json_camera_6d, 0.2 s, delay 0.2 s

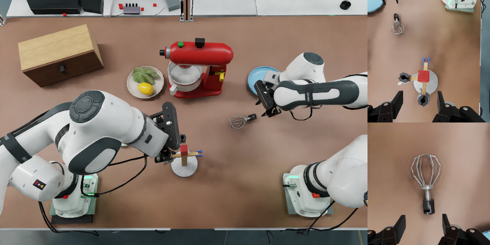R 362 -62 1029, -19 42 89, -31 -88 35, 60. L -42 71 710, 39 29 88, 13 92 -36, 57. Camera 1058, -1 -36 -93
{"right": {"position": [0.362, -0.062, 1.029], "rotation": [-0.932, 0.207, -0.299, -0.309, -0.883, 0.353], "gripper": 0.060}, "left": {"position": [-0.042, 0.071, 0.710], "rotation": [0.913, -0.254, -0.318, 0.130, 0.923, -0.363], "gripper": 0.057}}

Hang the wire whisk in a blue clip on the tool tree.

{"right": {"position": [0.362, -0.053, 1.063], "rotation": [-0.925, 0.250, -0.285, -0.342, -0.875, 0.342], "gripper": 0.060}, "left": {"position": [-0.024, 0.082, 0.737], "rotation": [0.897, -0.230, -0.377, 0.091, 0.932, -0.352], "gripper": 0.056}}
